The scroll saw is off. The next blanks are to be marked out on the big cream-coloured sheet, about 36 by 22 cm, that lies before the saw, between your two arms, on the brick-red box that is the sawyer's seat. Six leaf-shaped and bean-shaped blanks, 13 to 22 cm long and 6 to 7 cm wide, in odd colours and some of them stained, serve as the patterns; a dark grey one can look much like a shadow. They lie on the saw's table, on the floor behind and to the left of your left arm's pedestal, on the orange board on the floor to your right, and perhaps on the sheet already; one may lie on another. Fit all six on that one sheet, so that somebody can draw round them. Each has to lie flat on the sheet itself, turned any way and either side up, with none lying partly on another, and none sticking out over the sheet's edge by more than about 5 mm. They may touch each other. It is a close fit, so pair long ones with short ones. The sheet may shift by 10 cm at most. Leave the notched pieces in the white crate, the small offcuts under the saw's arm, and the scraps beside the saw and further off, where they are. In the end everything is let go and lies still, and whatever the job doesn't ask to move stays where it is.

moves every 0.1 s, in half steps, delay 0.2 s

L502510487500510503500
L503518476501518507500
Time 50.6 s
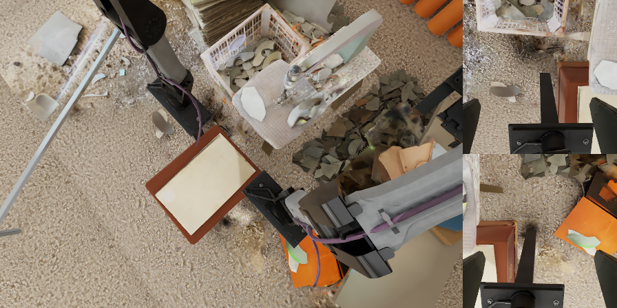C580 R597611285535587535571500429087 L504612381535588531568499426087

L502528458504532510500
L504526445509542510500
L500524441512548511500
L499526442514550509500
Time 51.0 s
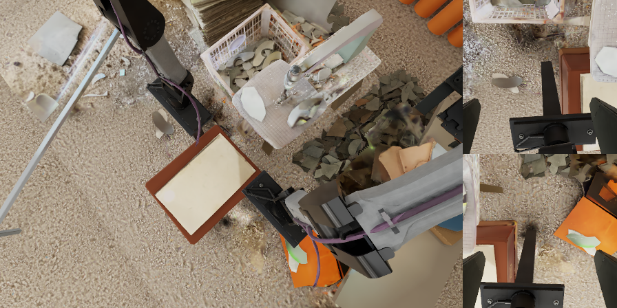C580 R597611285535587535571500429087 L505618377532592524561500420087

L499530445514550512500
L500532446514552512500
L499534448514552512500
L497536449512550511500
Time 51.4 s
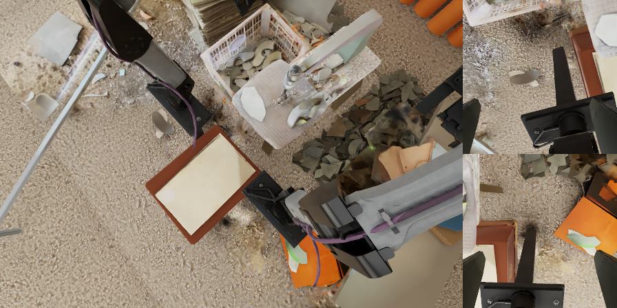C580 R597611285535587535571500429087 L505625366531594517537504407087

L497536449512550511500
L498536450512550511500
L497536452511550509500
L498538453511550509500
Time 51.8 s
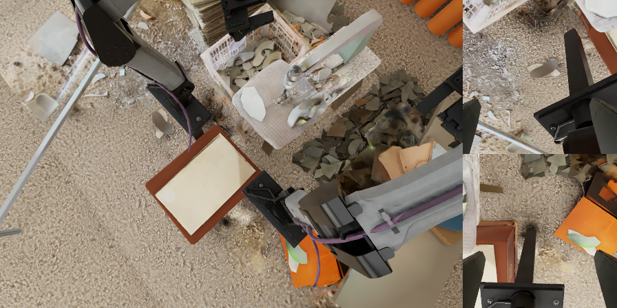C580 R597611285535587535571500429087 L505633355526596510509508401087

L498538453511548509500
L498538453510548508500
L498540453510548508500
L500540455510548508500
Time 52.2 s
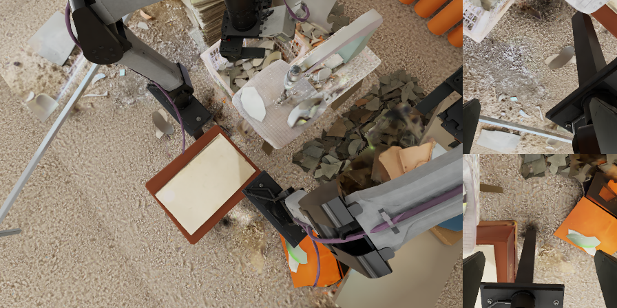C580 R597611285535587535571500429087 L504642346520598505481509402087

L501542453508550506500
L502542455508548506500
L504544456507548507500
L508544458507548507500
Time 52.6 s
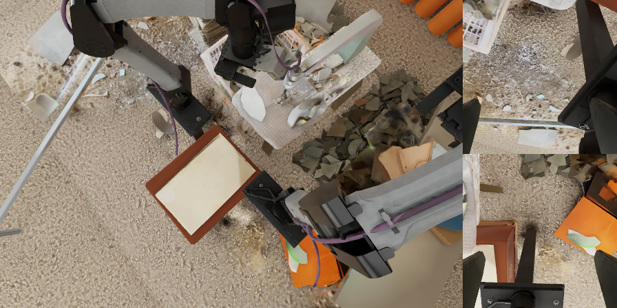C580 R597611285535587535571500429087 L504650336514599503455509411087

L515550460507548510500
L519556461506548513500
L527560467506548516500
L535560474506550516500
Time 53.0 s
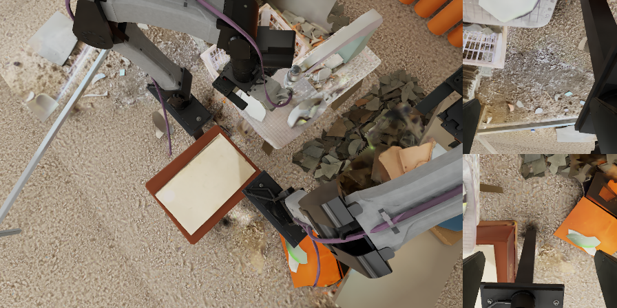C580 R597611285535587535571500429087 L505659328508600501433507426087

L526540484504536510500
L530534492504532507500
L536530495501530504500
L539532495501530507500
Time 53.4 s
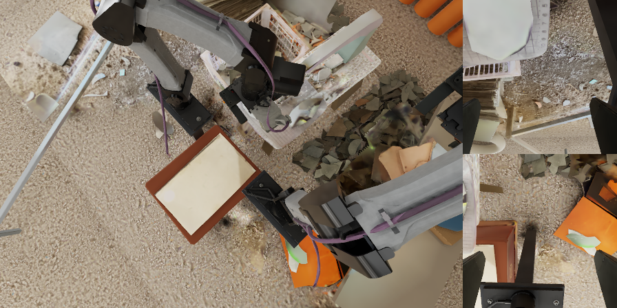C580 R597611285535587535571500429087 L509668324500600502418501442087

L536526495501528504500
L533512495500520500500
L527508494499514496500
L524508494499510493500
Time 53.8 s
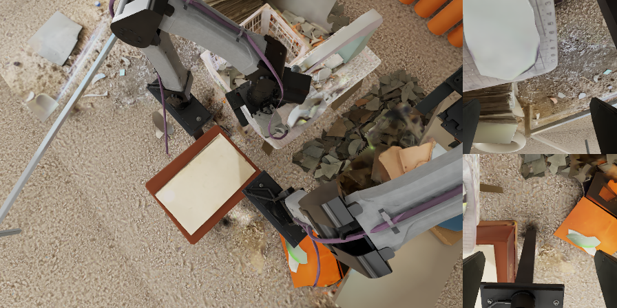C580 R597611285535587535571500429087 L512674324494600504412496452087

L522510494499506493500
L513514496
L506518497
L501520499
